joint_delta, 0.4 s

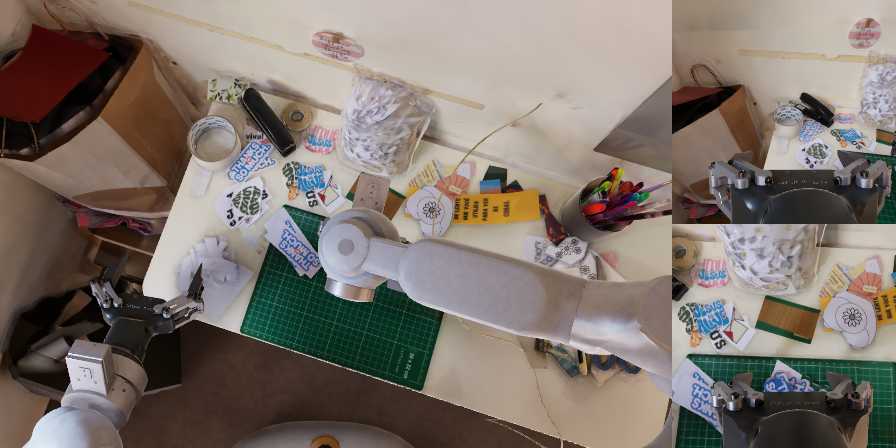R joints 11 66 -75 92 151 -1 71, 493 -60 37, 25 -7 -97, -24 -97 1, 90. L joints 94 -36 -23 -139 -65 29 -42, 428 217 177, 83 -12 -55, -14 -99 1, 102. Camera 267 -24 1103, 22 1 -97, 3 -100 0

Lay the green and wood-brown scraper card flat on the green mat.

R460560557325518537525506
